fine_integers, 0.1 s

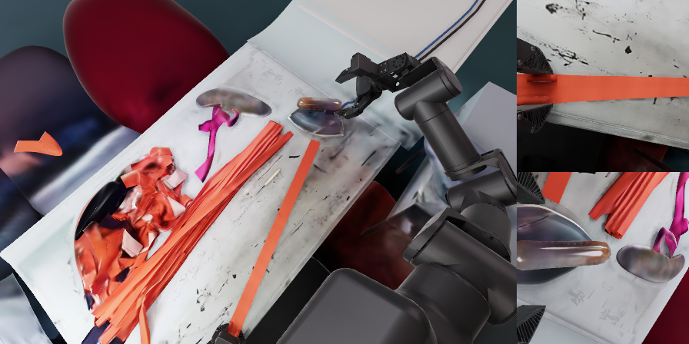R 447 -544 132, 53 29 -80, 66 -73 17, 108. L 154 144 15, 20 -47 -86, -92 -38 -1, 36. Camera 187 19 917, 28 -25 -93, -68 -74 0
44681,-54393,13150,-26931,-11321,-9660,10800,15449,14447,1544,23132,-15460,6342,3637

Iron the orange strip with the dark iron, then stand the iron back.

44657,-54809,12652,-26970,-11374,-9466,10800,15449,14447,1545,23131,-15460,6342,2331
